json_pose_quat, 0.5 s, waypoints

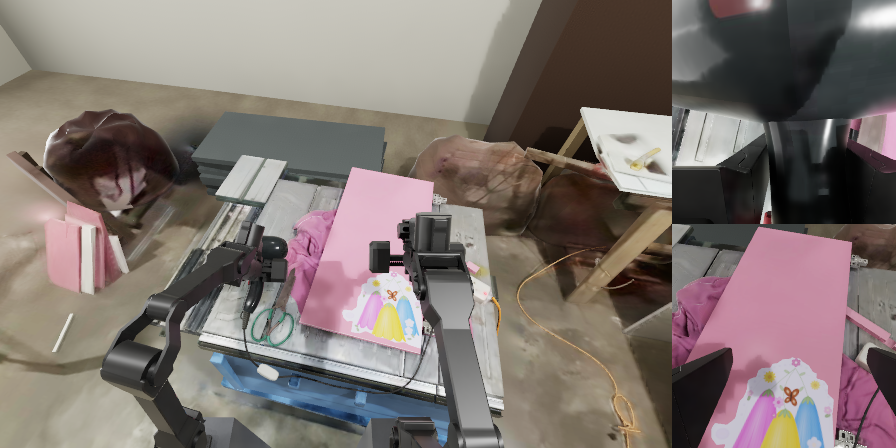R 349 -234 288, 77 -2 -64, -1 -100 2, 86. L 413 147 82, 46 0 -89, -2 -100 -1, 30. Camera -69 -69 857, 65 0 -76, 1 -100 1
{"right": {"position": [0.349, -0.234, 0.288], "rotation": [0.011, 0.905, -0.002, 0.425], "gripper": 0.086}, "left": {"position": [0.413, 0.147, 0.082], "rotation": [0.002, -0.971, 0.011, -0.238], "gripper": 0.030}}

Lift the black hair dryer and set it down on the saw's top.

{"right": {"rotation": [0.011, 0.905, -0.001, 0.426]}, "left": {"position": [0.402, 0.020, 0.092], "rotation": [-0.012, -0.954, 0.170, -0.245], "gripper": 0.000}}
